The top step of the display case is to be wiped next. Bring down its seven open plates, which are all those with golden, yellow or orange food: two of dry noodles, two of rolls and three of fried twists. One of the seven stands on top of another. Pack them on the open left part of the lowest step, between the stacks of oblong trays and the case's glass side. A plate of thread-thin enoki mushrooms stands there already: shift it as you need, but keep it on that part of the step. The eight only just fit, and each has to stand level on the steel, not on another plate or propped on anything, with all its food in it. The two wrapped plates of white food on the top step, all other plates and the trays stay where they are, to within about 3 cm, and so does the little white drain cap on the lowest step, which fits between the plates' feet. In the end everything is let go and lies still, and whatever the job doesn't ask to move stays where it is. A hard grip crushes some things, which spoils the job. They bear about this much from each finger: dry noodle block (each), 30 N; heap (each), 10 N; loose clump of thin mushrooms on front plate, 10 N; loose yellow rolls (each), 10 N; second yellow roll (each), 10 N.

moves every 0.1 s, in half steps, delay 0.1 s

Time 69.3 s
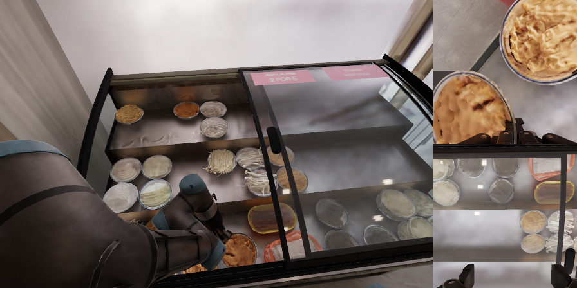C547 R619581328496588547401501490087 L506716315535590473430544556005

L506578475
L502564486
L499544492
L499528496
L500516498
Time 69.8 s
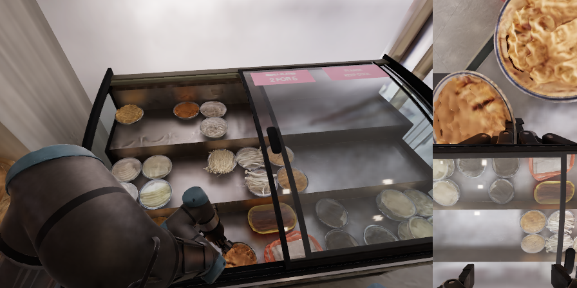C547 R619581328496588547401501490087 L507725312535590473430544556005

L500510500
L500506500
hold
hold
hold
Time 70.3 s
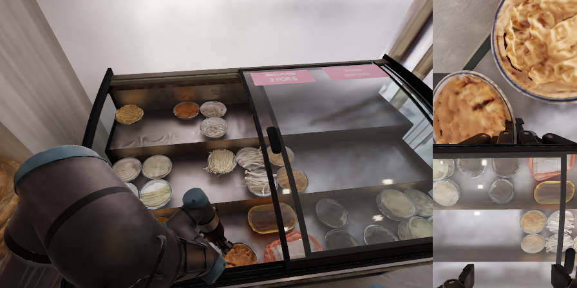C547 R619581328496588547401501490087 L507726312535590473430545556005

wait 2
L496500499500500500514
L496500499500500500506
L491488503500500500506
L487476508500500502506
L471440516500494500495
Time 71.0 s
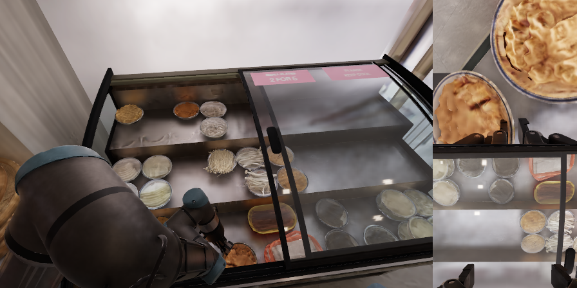C547 R619581328496588547401501490087 L507727312535590473430545555014

L459408526500486500500
L437368539500466500500
L419340550500446500500
L401324565500428500500
L386318579500416500500
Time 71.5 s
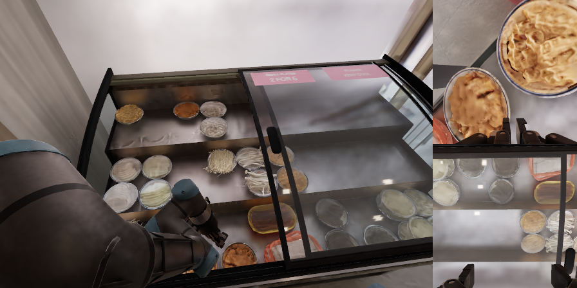C547 R619581328496588547401501490087 L500712316538590477424544547011

L375326598500406500500
L367336613500400500500
L360356630500396500500
L354372643500394500500
L352396659500394498500
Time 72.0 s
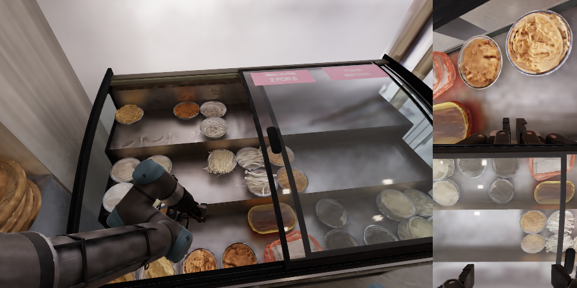C547 R619581328496588547401501490087 L480686334544590499410544501011

L350412671500394498500
L350428681500394498500
L350440685500394498500
L349448689500394500500
L349454689500396500500
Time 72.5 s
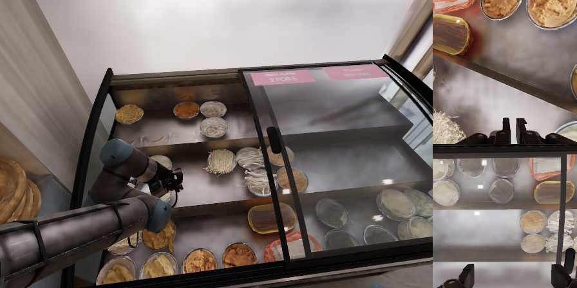C547 R619581328496588547401501490087 L458675360538590523424544453011

L349456689500396500500
L349458689500396500500
L349458689500396500500
L349460689500396500500
L349460687500396500500
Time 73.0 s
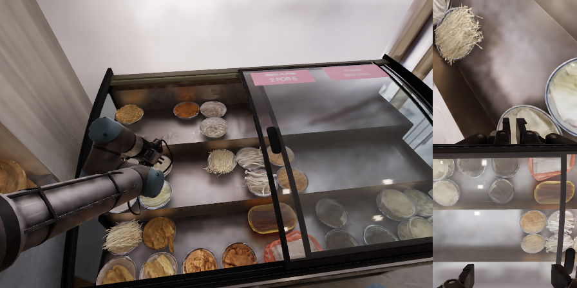C547 R619581328496588547401501490087 L438670386523590538454544423011

L349458687502396500500
L350458685502396500500
L348458685502396500500
L352464679500400500500
L357470674500404500500
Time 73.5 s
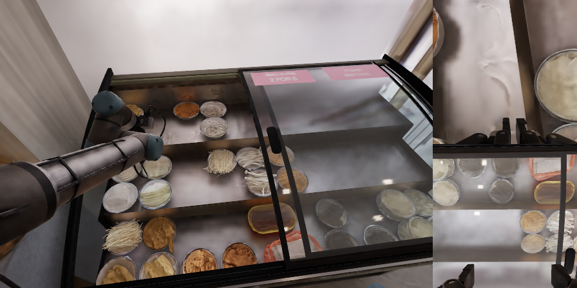C547 R619581328496588547401501490087 L414664418497590544506544411011

L377490651500420500500
L394506631500434500500
L422520595500454500500
L445526566500470500500
L466520539500482500500
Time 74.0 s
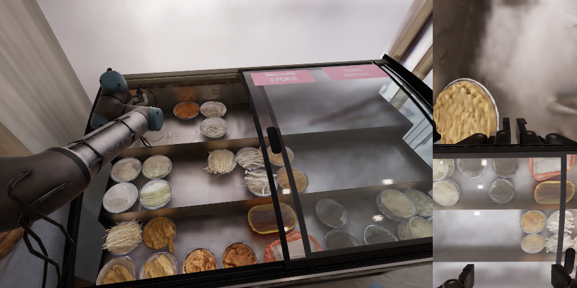C547 R619581328496588547401501490087 L399664437483590541535544418011

L478514521500490500500
L488506510
L493502503
L496498501
L496496499
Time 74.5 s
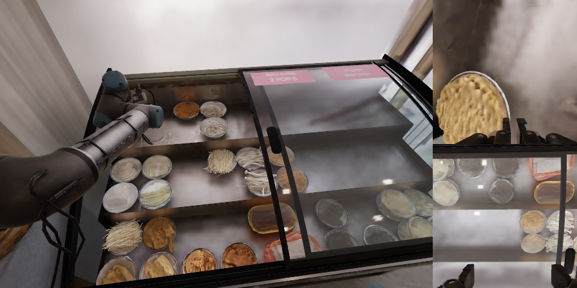C547 R619581328496588547401501490087 L396666441481590540540544420011

L496496499
L496496497
L498498498
hold
hold
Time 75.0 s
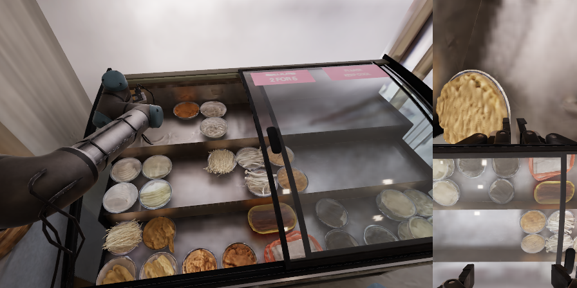C547 R619581328496588547401501490087 L396666441480590539541544420011

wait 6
L497514508500500500506
L494530513500500500506
L489546520500500500506
L486564526500500500506
L486564526
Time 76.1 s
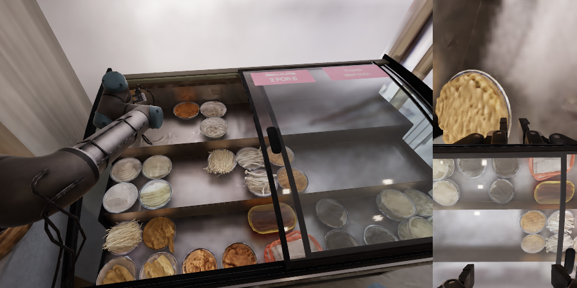C547 R619581328496588547401501490087 L395668442480590540540545420017

L486560524
L489544519
L492530511
L495518507
L497512504
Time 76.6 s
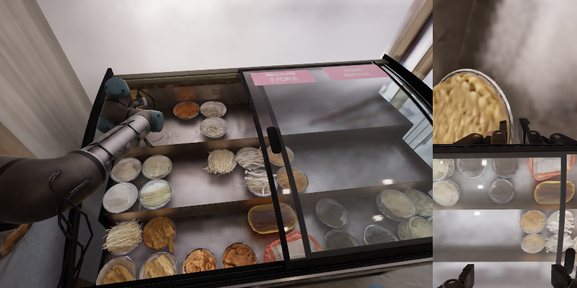C547 R619581328496588547401501490087 L394675445480589540540545420017

L498508502
L500508502
L500506500
L500504500
hold
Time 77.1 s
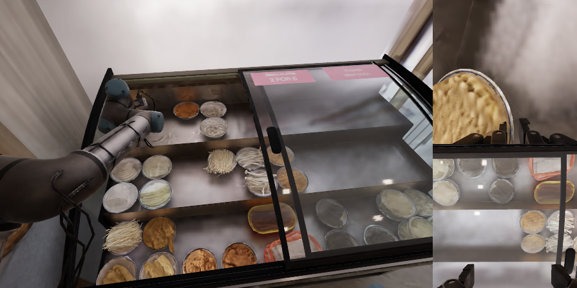C547 R619581328496588547401501490087 L394676446480590540540545420017

hold
hold
hold
L500498500500500500483
L500498500500500500483
L500496500500500500483
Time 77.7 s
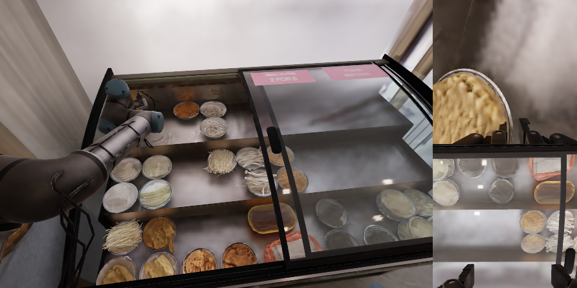C547 R619581328496588547401501490087 L394676446480590540540544420017

hold
L503482494500500500493
L506468489500500500493
L506458485500500500494
L508450485
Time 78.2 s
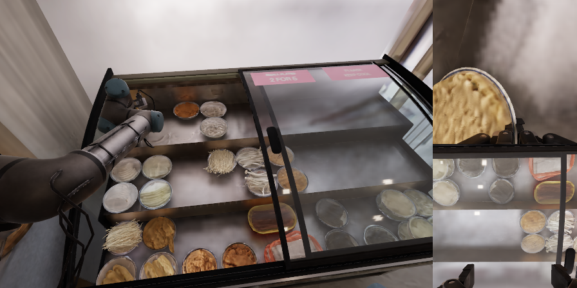C547 R619581328496588547401501490087 L394675445480590540541544420006

L508458489
L505470493
L505480497
L502488498
L502494498
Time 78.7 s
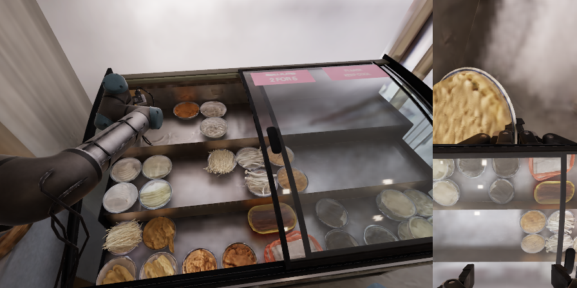C547 R619581328496588547401501490087 L394670443480590540541544420006

hold
hold
hold
hold
hold
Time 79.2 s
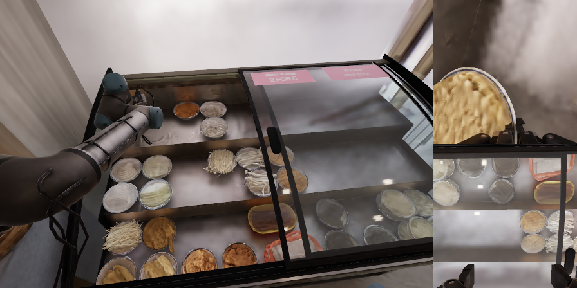C547 R619581328496588547401501490087 L395669443480590540540545420006

L508502489500506500494
L516502478500510500494
L540500441500526500494
L561496410500538500494
L589496368500556500494
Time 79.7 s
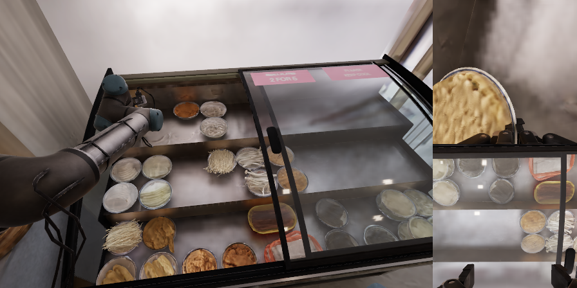C547 R619581328496588547401501490087 L397670440482589541537545418006

L611496335500568500494
L626496313500578500494
L637498299500584500494
L644500294500590500494
L648502292500592500494
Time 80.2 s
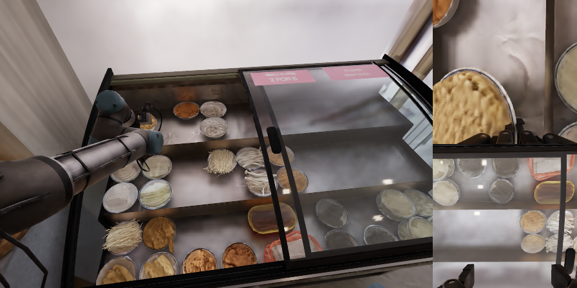C547 R619581328496588547401501490087 L413669417497590544507544411006

L652506293500594500494
L654510295500596500494
L657514298500598500494
L661518301500598500494
L666522303500600500494
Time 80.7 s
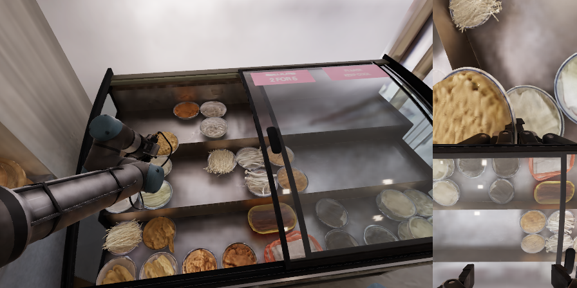C547 R619581328496588547401501490087 L438671383520590539459544420006

L670524306500600500494
L673524311500600500494
L677524315500600500494
L680526320500598500494
L681528324500598498494
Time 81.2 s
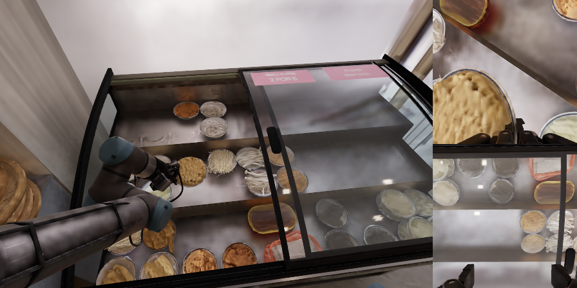C547 R619581328496588547401501490087 L462674358536590526427544447006

L677548338500592498494
L671566351500588498494
L643602387500572500494
L616634419500558500494
L579656462500538500494
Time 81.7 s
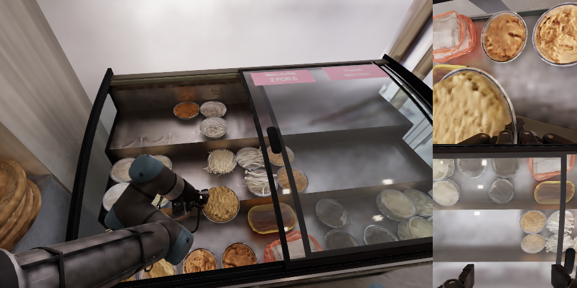C547 R619581328496588547401501490087 L488682335544589507412545485006

L550666494500524500494
L529662521500512500494
L514656537500506500494
L508646540
L502636537
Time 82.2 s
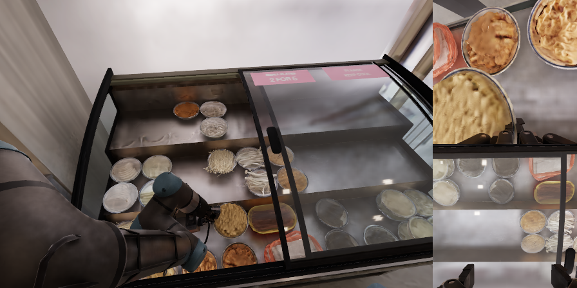C547 R619581328496588547401501490087 L496705334545590502411545497006

L500622526
L499608516
L498586510
L499568504
L500546502
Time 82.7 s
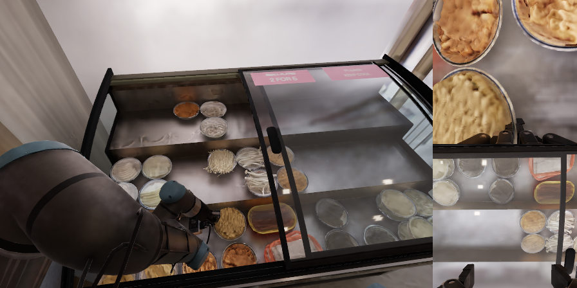C547 R619581328496588547401501490087 L496723338545590502411545497006

L500528500
L500516500
L500508500
L498508500
L496508499
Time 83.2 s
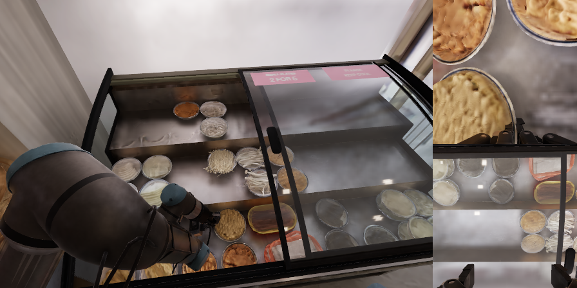C547 R619581328496588547401501490087 L496726338545589502411545498006

L496506499
L496506497
L496506497
L496506497
L496506497
L496506497
L496506497
L496506497
L496506497498500502514
L494506499498500502506
L488492498498500502506
L482480497498500502506
L477438492500494500495
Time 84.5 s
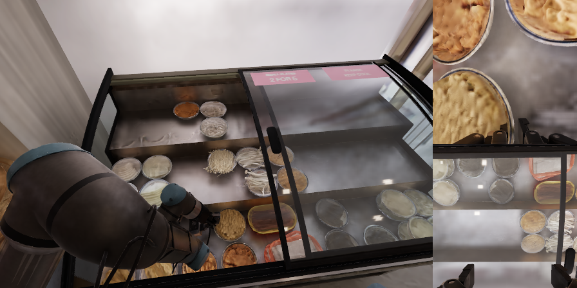C547 R619581328496588547401501490087 L496726338544590501410544497012

L471398489500486500500
L472348487500466500500
L474310488500448500500
L473290516500428500500
L471280544500412500500
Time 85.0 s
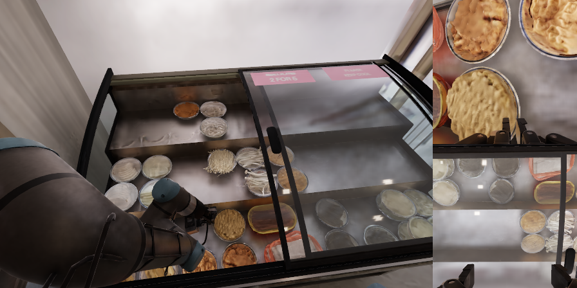C547 R619581328496588547401501490087 L492707337543590508412544484011

L465298594500402498500
L461318634500394498500
L457356673500396498500
L452384703500398498500
L451410723500402498500
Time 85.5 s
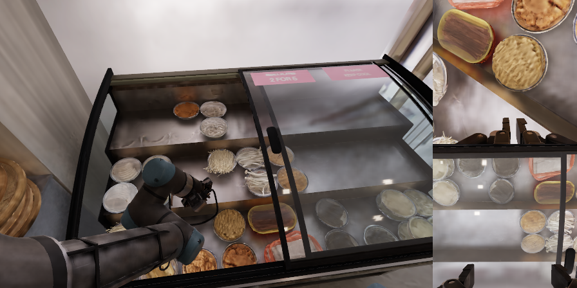C547 R619581328496588547401501490087 L487682352535590527429544446011

L449426733500404500500
L448440739500406500500
L448448741500408500500
L448450741500408500500
L448452741500408500500
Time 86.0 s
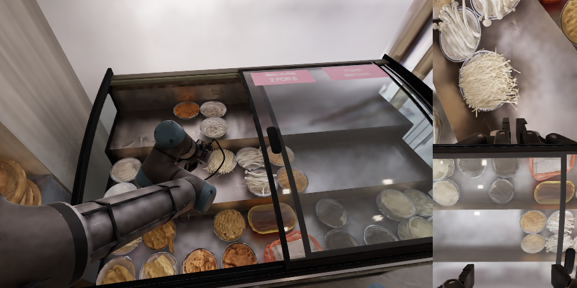C547 R619581328496588547401501490087 L480670387518590540464544418011

L448454741500408500500
L446454739500410500500
L447460733500412500500
L448464727500414500500
L453484699500428500500
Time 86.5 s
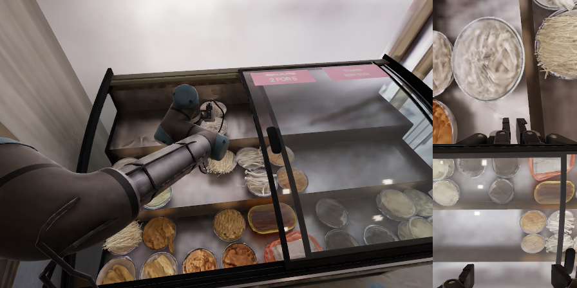C547 R619581328496588547401501490087 L473664424498590544505544410011

L455504673500438500500
L464520626500458500500
L472530587500472500500
L480526550500484500500
L488520526500492500500
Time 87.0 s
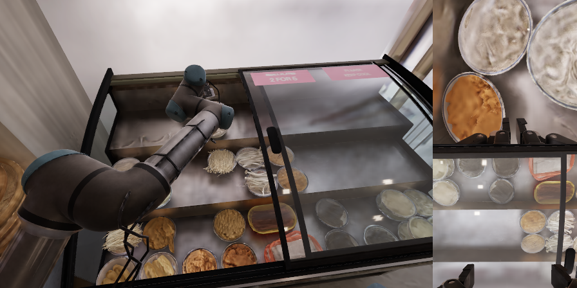C547 R619581328496588547401501490087 L467664449485590542531544416011

L494514513
L497508506
L497506504
L498504502
hold
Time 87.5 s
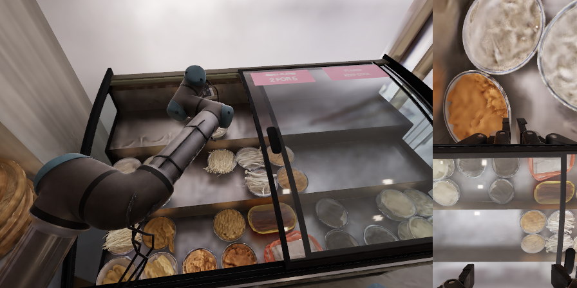C547 R619581328496588547401501490087 L466665450484590542533545417011

hold
hold
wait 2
L497514506500500500505
L496528512500500500505
L493546521500500500505
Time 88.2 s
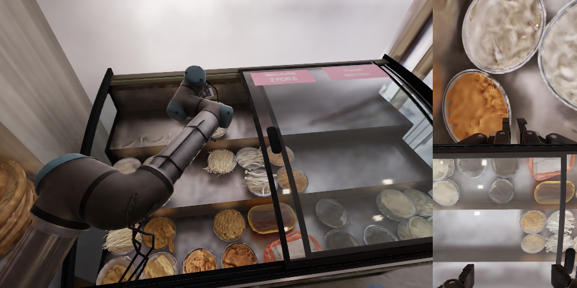C547 R619581328496588547401501490087 L466667451484590541533544417011

L490558527500500500505
L490558527
L490554525
L493540517
L496526512
